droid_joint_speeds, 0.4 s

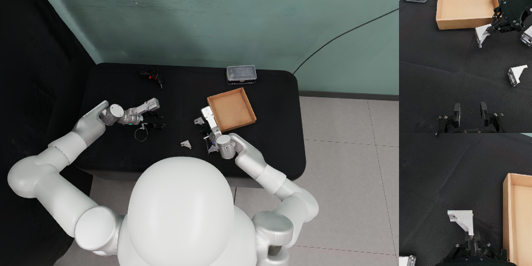R joints 35 34 -60 -102 64 39 -32, 490 -38 63, 65 35 -67, 48 -87 1, 6. L joints -83 57 107 -82 -56 11 -39, 487 173 99, 24 -65 -72, -94 -34 0, 33. Camera 38 -37 1153, 35 2 -94, 4 -100 -1

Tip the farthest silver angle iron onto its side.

[-0.32, -0.22, -0.06, 0.16, -0.31, -0.56, -0.39, 1.00, 0.00, 0.00, 0.00, 0.00, 0.00, 0.00, 0.00, 0.52]
